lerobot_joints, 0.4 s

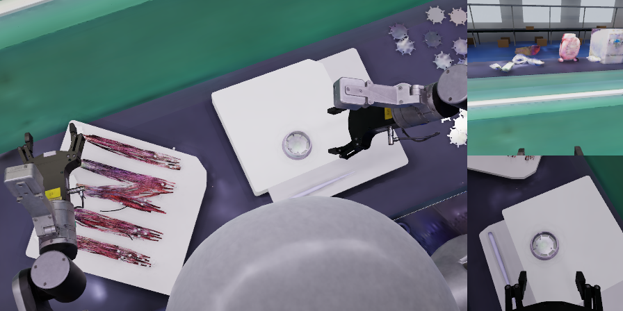R joints -48 74 32 -122 34 27 48, 301 -248 118, 24 57 -79, 92 -39 0, 68. L joints 18 11 -2 -120 -11 25 -6, 468 224 150, 95 -16 -25, -16 -99 1, 69. Camera 103 31 1065, 23 -9 -97, -37 -93 0
{"right_j1.pos": -48.5, "right_j2.pos": 73.8, "right_j3.pos": 31.5, "right_j4.pos": -122.4, "right_j5.pos": 33.7, "right_j6.pos": 27.1, "right_j7.pos": 48.4, "right_grip.pos": 98, "left_j1.pos": 17.9, "left_j2.pos": 11.0, "left_j3.pos": -2.0, "left_j4.pos": -119.6, "left_j5.pos": -10.8, "left_j6.pos": 25.4, "left_j7.pos": -6.0, "left_grip.pos": 100}

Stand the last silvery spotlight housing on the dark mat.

{"right_j1.pos": -47.1, "right_j2.pos": 76.5, "right_j3.pos": 29.6, "right_j4.pos": -123.2, "right_j5.pos": 35.5, "right_j6.pos": 27.2, "right_j7.pos": 47.1, "right_grip.pos": 100, "left_j1.pos": 17.9, "left_j2.pos": 11.0, "left_j3.pos": -2.0, "left_j4.pos": -119.6, "left_j5.pos": -10.8, "left_j6.pos": 25.4, "left_j7.pos": -6.0, "left_grip.pos": 100}
